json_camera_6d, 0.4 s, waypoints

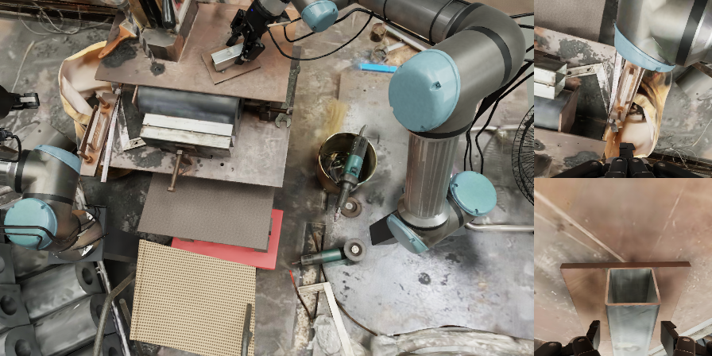R -96 -367 990, -58 48 66, 39 87 -29, 65. L -544 -172 777, -3 -18 98, -100 10 -2, 0. Camera 1035, -1 -31 -95
{"right": {"position": [-0.096, -0.367, 0.990], "rotation": [0.714, -0.088, 0.695, 0.389, 0.875, -0.289], "gripper": 0.065}, "left": {"position": [-0.544, -0.172, 0.777], "rotation": [0.094, 0.979, 0.180, -0.995, 0.098, -0.016], "gripper": 0.000}}

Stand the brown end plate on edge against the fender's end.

{"right": {"position": [-0.102, -0.362, 0.997], "rotation": [0.713, -0.087, 0.695, 0.389, 0.874, -0.289], "gripper": 0.025}, "left": {"position": [-0.544, -0.172, 0.777], "rotation": [0.094, 0.979, 0.180, -0.995, 0.098, -0.016], "gripper": 0.000}}
